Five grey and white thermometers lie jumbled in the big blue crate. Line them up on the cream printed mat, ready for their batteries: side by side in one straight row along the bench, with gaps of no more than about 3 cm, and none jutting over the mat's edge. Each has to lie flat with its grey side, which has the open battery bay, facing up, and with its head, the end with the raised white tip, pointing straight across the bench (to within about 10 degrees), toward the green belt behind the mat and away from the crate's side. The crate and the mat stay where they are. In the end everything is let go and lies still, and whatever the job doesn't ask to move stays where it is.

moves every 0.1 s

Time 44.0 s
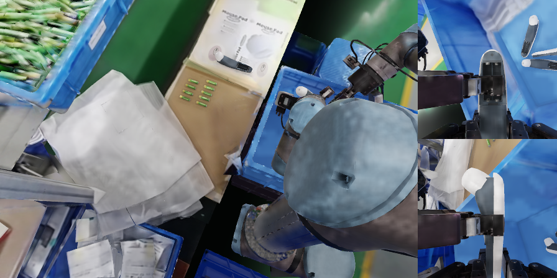C574 R589688325437562453542578547023 L583687337540578548437561453033

R500499500501500500520
R501499501500500500520 L499501499
R506494504500500500512 L494504496
R511489508 L490507492
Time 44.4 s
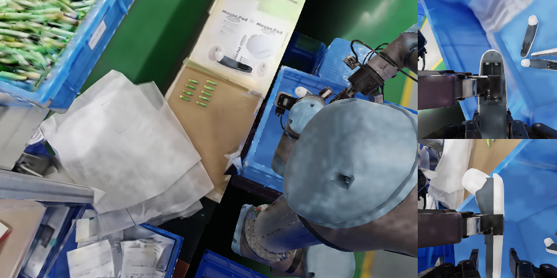C574 R589688325437562453542578547043 L582687336540578548437561453033

R527477518501500499500 L476507504496498501490
R541467527502500497500 L464505517492496502490
R561460536507500491500 L452500540487493504490
R577456541511500485500 L445494561483490506490
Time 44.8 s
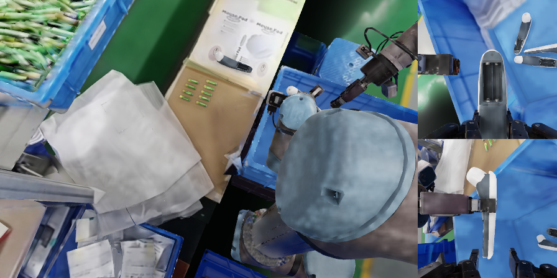C574 R598681331439565455544575549043 L575689339537582544437557447033

R589456544515500480500 L439492575480488507490
R596457545517500476500 L436492584479486508490
R591461542517500476500 L434496588478485509490
R585464538516501477500 L433500589478484510490
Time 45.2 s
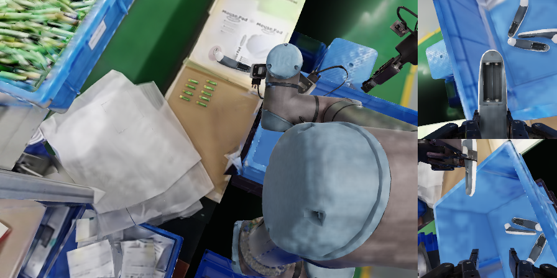C574 R619671342452580464556559558043 L560687359527590533440543432033

R568471530513501481500 L433507590478484511490
R553477524511501486500 L433512590478484511490
R535485516507500491500 L433519589479483512490
R521491510504500494500 L434525589479483512490
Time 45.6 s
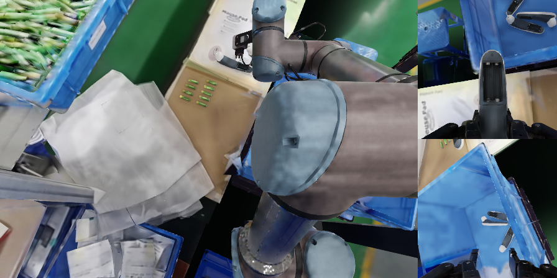C574 R633665348463589473563546563043 L544690381515597519448524418033

R511495506502500497500 L436531586480483513490
R506497503 L438536583481484513490
R503499502 L451544566485487511490
R502499501 L463551550489490508490
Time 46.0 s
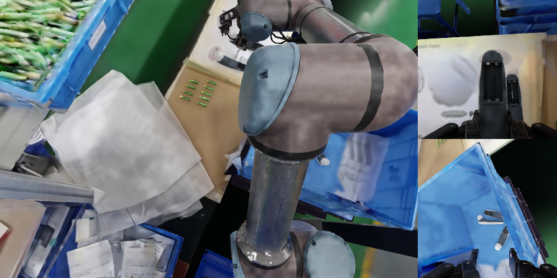C574 R635665349465590474564544564043 L529698400504600505458506410033

L477548531493494505490
L487544518496496503490
L493531509498498502490
L497520505
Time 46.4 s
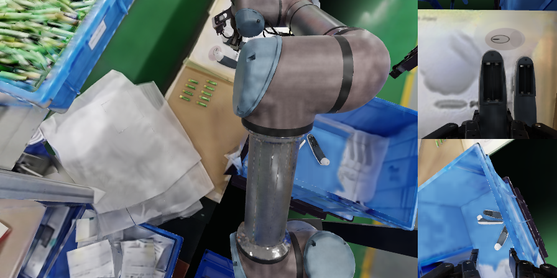C574 R635664349465590474564543564043 L525708406500600500461500408033

L498511503
L499506502
L500503501
L500502501
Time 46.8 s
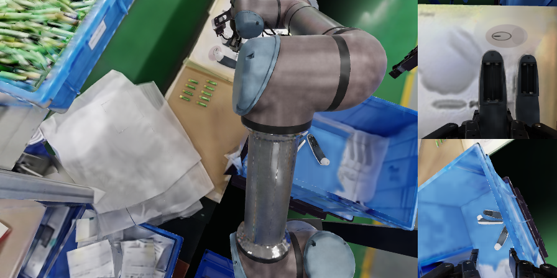C574 R635664349465590474564543564043 L524710406500600500461500408033

hold
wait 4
L501506500
L502512500500501500490
L502521500501502500490
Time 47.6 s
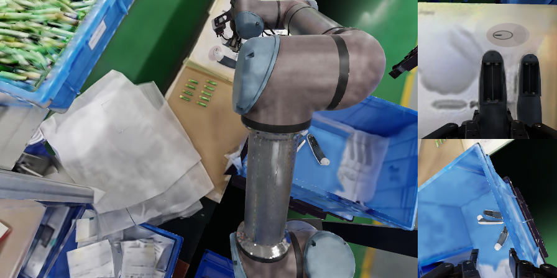C574 R635664349465590474564543564043 L524712406500600500462500408033

L502528500
L501528499
L501526499
L500519499
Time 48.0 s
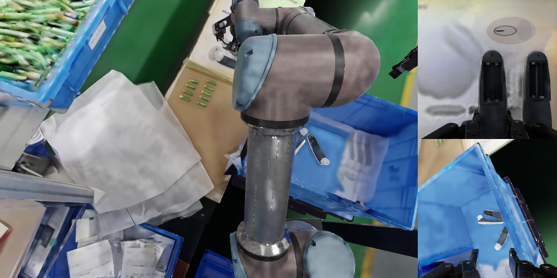C574 R635664349465590474564544563043 L525718407500600501460501408033

L500512499
L500507498
L500504498
L500503498
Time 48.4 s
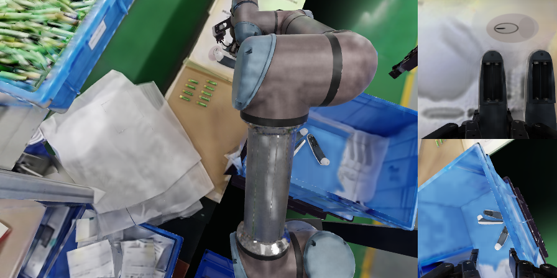C574 R635664349465590474564544563043 L525720407500600501460501408033

L500502498
hold
hold
hold
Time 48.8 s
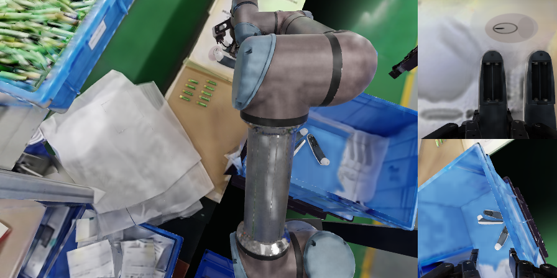C574 R635664349465590474564544563043 L525720406500600501460501408033

hold
hold
L500499501500500500515
L500499501500500500515
L500498501500500500515
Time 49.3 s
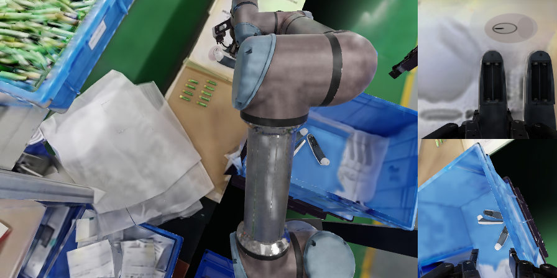C574 R635664349465590474564544563043 L525720406500600501460500408033

L500498501500500500515
L500491501500500500515
L500483501
L503463498
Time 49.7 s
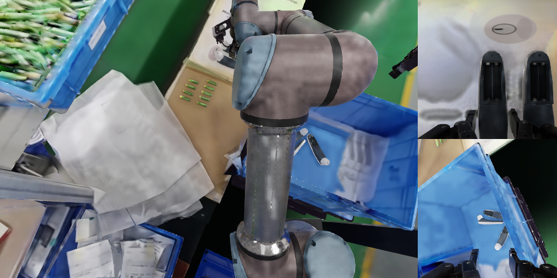C574 R635664349465590474564544564043 L525719406500600500460500408048

L505444496500501500500
L521434481500505500500
L536429466499508499500
L552432450499512499500
